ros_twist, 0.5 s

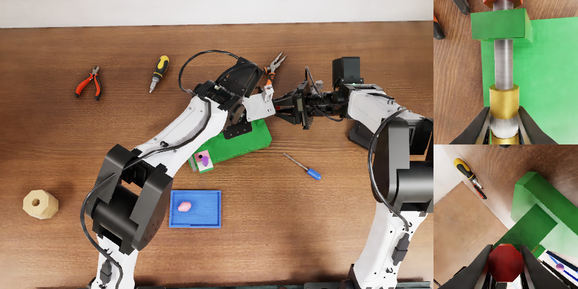R 443 -111 82, 18 88 -43, -68 -21 -70, 22. L 415 -18 84, 32 -17 -93, -92 -29 -27, 21. Camera 39 34 883, 36 0 -93, -2 -100 -1

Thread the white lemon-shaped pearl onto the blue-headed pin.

right_twist: {linear: {x: 0.018, y: -0.048, z: -0.009}, angular: {x: -0.05, y: -0.02, z: 0.02}}
right_gripper: {position: 0.008}
left_twist: {linear: {x: 0.007, y: -0.014, z: 0.003}, angular: {x: 0.00, y: 0.00, z: 0.00}}
left_gripper: {position: 0.007}
